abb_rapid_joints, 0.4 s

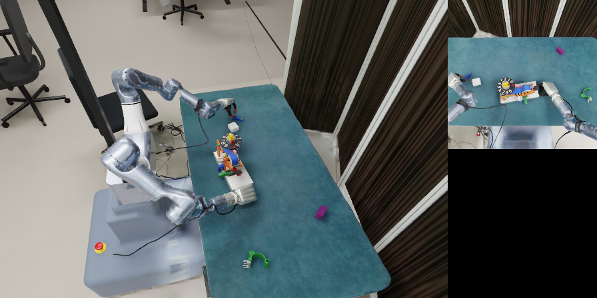R joints 41 -99 15 -66 -66 40 7, 433 -125 18, -15 83 -54, 98 18 0, 0, tips -16 102 94, -38 109 128, -34 77 77, -48 82 64, -65 80 58. L joints -48 -107 -55 -49 3 69 54, 518 409 36, 43 -26 -87, 50 87 -1, 33, tips -5 97 118, 12 121 147, 13 82 71, 32 78 72, 49 80 66. Camera 225 -829 1142, 12 65 -75, 98 -19 -1
T_ROB_R: MoveAbsJ [40.8,-99.0,15.0,-66.1,-66.4,40.0,6.6], vmax, fine, tool0;
T_ROB_R: g_MoveTo 0.1;
T_ROB_R: Set_thumb [-15.7,102.2,93.8];
T_ROB_R: Set_index [-37.6,109.0,127.7];
T_ROB_R: Set_middle [-34.3,77.5,77.2];
T_ROB_R: Set_ring [-47.5,81.6,64.4];
T_ROB_R: Set_little [-65.3,80.3,58.2];
T_ROB_L: MoveAbsJ [-47.8,-107.2,-54.6,-49.2,2.9,69.3,54.5], vmax, fine, tool0;
T_ROB_L: g_MoveTo 32.6;
T_ROB_L: Set_thumb [-4.6,97.3,118.0];
T_ROB_L: Set_index [12.0,121.3,146.6];
T_ROB_L: Set_middle [13.1,81.6,71.5];
T_ROB_L: Set_ring [32.4,78.4,72.2];
T_ROB_L: Set_little [49.3,80.3,65.6];

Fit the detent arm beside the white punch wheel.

T_ROB_R: MoveAbsJ [41.1,-99.2,15.0,-66.8,-66.3,40.0,6.3], vmax, fine, tool0;
T_ROB_R: g_MoveTo 0.0;
T_ROB_R: Set_thumb [-15.9,102.1,94.2];
T_ROB_R: Set_index [-37.4,108.4,127.4];
T_ROB_R: Set_middle [-34.2,77.5,77.0];
T_ROB_L: MoveAbsJ [-50.2,-110.3,-54.3,-41.5,4.0,65.2,52.5], vmax, fine, tool0;
T_ROB_L: g_MoveTo 38.6;
T_ROB_L: Set_thumb [-4.6,97.5,117.6];
